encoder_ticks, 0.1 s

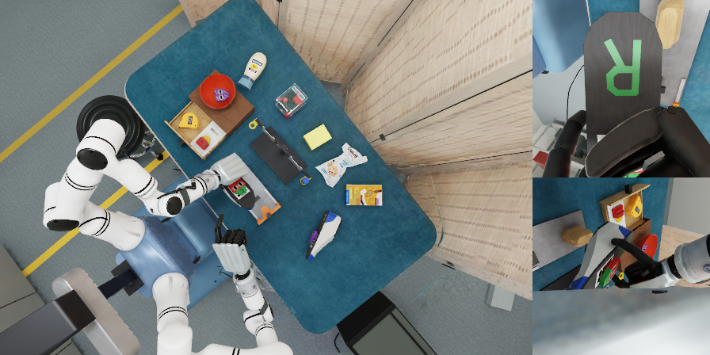R joints 46 -65 -8 -106 -118 96 -30, 284 -73 355, 26 71 -65, 5 67 74, 89, tips -32 50 140, -35 154 137, -30 80 72, -46 83 66, -64 89 60. L joints -107 -62 -21 -113 -63 62 65, 355 43 223, -31 -42 -85, 94 -3 -33, 68, tips 36 60 138, 39 142 136, 32 81 71, 49 85 65, 65 90 57. Camera 438 -59 1235, 2 3 -100, 78 -63 -1
2576,1310,1960,841,705,3142,1706,89,-32,50,140,-35,154,137,-30,80,72,-46,83,66,-64,89,60,831,1343,1805,761,1336,2753,2785,68,36,60,138,39,142,136,32,81,71,49,85,65,65,90,57

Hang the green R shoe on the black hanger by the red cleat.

2639,1291,2002,897,683,3154,1717,96,-32,51,140,-35,154,137,-29,80,72,-46,83,66,-64,89,60,912,1445,1766,786,1203,2618,2929,22,36,60,138,39,142,136,32,81,71,49,85,65,65,90,57
